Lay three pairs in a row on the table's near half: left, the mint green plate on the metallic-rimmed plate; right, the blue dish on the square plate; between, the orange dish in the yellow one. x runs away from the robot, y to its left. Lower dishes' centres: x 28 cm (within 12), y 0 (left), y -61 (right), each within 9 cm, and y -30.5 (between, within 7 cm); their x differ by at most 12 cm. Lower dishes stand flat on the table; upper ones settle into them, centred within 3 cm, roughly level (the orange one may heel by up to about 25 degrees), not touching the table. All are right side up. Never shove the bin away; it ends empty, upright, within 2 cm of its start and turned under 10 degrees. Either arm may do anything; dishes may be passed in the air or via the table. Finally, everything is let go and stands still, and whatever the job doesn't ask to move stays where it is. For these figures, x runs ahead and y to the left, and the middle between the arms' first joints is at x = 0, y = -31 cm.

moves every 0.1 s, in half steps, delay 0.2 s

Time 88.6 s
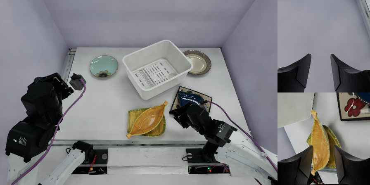C560 R555682330474563573552573456042 L416613328464527589525595482042

R631468667505516513500
R630476675505516515500
R616474682507516518500
R611470688509520519500
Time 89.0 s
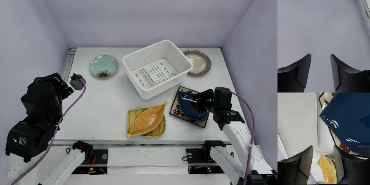C560 R579683351484568572535572440042 L416613328464527589525595482042

R598466689513520516500
R592472689511522515500
R581486673505524513500
R574498658501526509500
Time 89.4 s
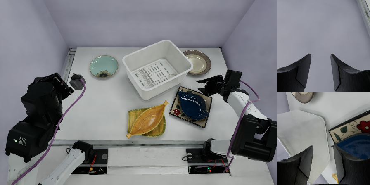C560 R594683377483568571521573435042 L416613328464527589525595482042

R559502633502522505500
R549506614501520503500
R538506579502516501500
R530504558503512499500
